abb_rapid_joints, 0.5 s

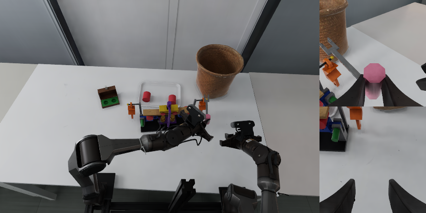R joints -11 44 -33 26 47 -37, 228 -280 198, 66 13 -74, 19 -98 -1, 42. L joints -69 98 -70 -74 -19 61, 267 -157 256, 62 -71 -33, -74 -67 5, 22. Camera -141 24 937, 56 2 -83, 6 -100 2
T_ROB_R: MoveAbsJ [-10.8,44.2,-32.6,25.8,46.7,-36.6], vmax, fine, tool0;
T_ROB_R: g_MoveTo 41.6;
T_ROB_L: MoveAbsJ [-69.0,97.6,-70.0,-73.8,-18.6,60.6], vmax, fine, tool0;
T_ROB_L: g_MoveTo 21.8;

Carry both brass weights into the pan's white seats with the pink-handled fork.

T_ROB_R: MoveAbsJ [-10.5,44.4,-32.6,25.5,46.8,-36.7], vmax, fine, tool0;
T_ROB_R: g_MoveTo 42.2;
T_ROB_L: MoveAbsJ [-56.9,100.5,-79.1,-70.6,-4.1,65.7], vmax, fine, tool0;
T_ROB_L: g_MoveTo 0.0;
